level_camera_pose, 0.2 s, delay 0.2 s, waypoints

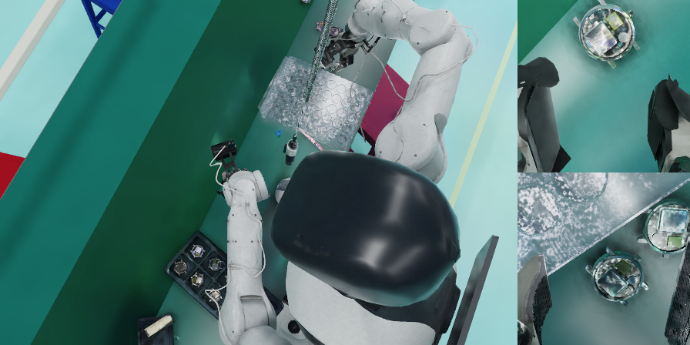R 239 1300 671, -34 92 -18, -49 -1 87, 59. L -65 1299 291, -13 92 36, 94 0 35, 41. Camera 1372, 0 97 23, 100 0 0
R560825418466592482451499587059 L484825323487592536594500535041

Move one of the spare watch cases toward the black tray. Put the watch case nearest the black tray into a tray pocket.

R566828424467593483455500589060 L484828329485593534591500541040
